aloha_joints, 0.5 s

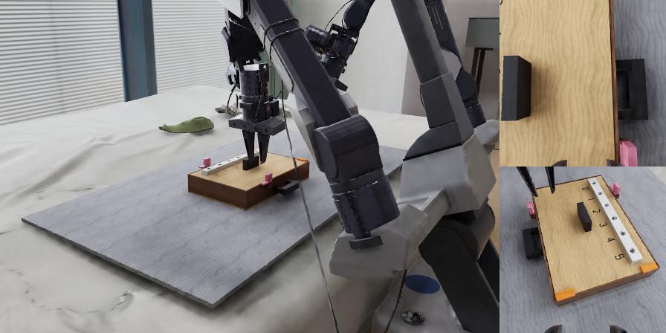R joints 30 90 -50 6 8 -43, 296 -142 179, 18 47 -87, 93 -36 -1, 31. L joints -40 114 -80 31 11 57, 304 90 115, 0 -12 -99, -100 5 -1, 25. Camera -256 941 436, 54 -78 -32, -82 -57 0
[-0.705, 1.986, -1.398, 0.548, 0.193, 0.994, 0.26, 0.517, 1.564, -0.865, 0.106, 0.142, -0.758, 0.33]

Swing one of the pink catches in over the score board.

[-0.749, 1.958, -1.325, 0.565, 0.276, 0.951, 0.26, 0.517, 1.564, -0.865, 0.106, 0.142, -0.758, 0.33]
